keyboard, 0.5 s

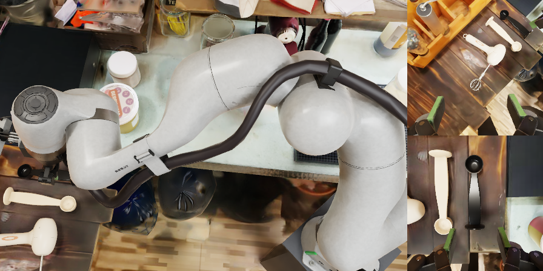R -360 868 271, -26 96 0, 9 2 100, 63. L -380 695 -53, -32 87 38, 76 0 65, 91. Camera 1100, 0 93 37, 100 0 0

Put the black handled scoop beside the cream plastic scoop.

R> d22 r33 w4 z28
